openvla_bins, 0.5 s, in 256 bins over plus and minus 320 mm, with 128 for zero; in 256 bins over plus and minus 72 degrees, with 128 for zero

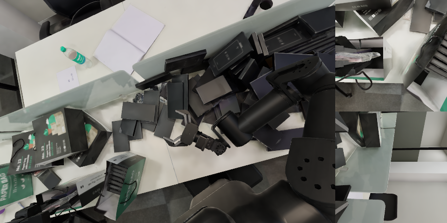R -3 44 606, -89 -41 20, 42 -91 1, 106. L -468 386 635, 18 8 98, 30 95 -13, 13. Camera 877, -18 -9 -98

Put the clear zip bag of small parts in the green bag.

128 128 128 128 128 128 255 136 132 170 128 128 128 0
